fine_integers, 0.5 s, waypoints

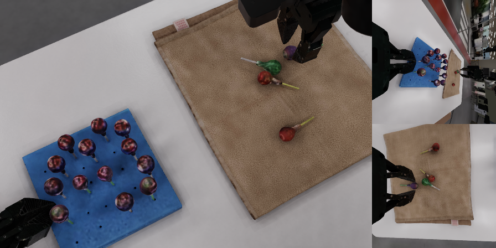R 561 -348 41, 6 -2 -100, 100 -7 6, 32. L 491 147 27, 28 -73 -62, -94 -34 -3, 0. Camera 236 38 745, 36 -19 -91, -46 -89 0
56098,-34781,4067,22550,21056,442,3186,49136,14721,2695,20043,-14307,10006,0

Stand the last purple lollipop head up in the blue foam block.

56044,-34805,2717,22611,21044,441,0,48358,15356,1002,20339,-14255,9573,0
